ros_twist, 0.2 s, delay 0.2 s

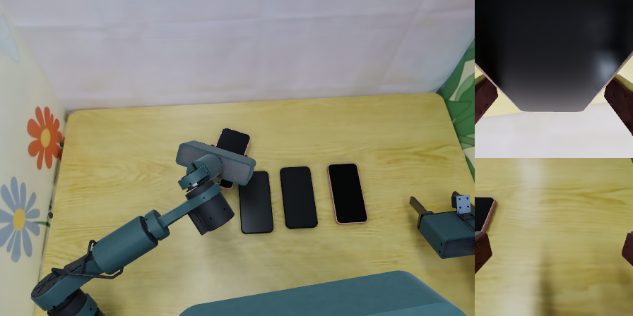R 316 -417 93, 78 0 -62, -3 -100 -4, 86. L 514 1 48, 50 -26 -83, 47 88 0, 74. Camera 142 38 870, 40 -6 -91, -16 -99 0

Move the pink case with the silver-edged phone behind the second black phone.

right_twist: {linear: {x: 0.000, y: 0.000, z: 0.000}, angular: {x: 0.00, y: 0.00, z: 0.00}}
right_gripper: {position: 0.086}
left_twist: {linear: {x: 0.093, y: -0.085, z: -0.056}, angular: {x: -0.04, y: 0.00, z: 0.04}}
left_gripper: {position: 0.033}
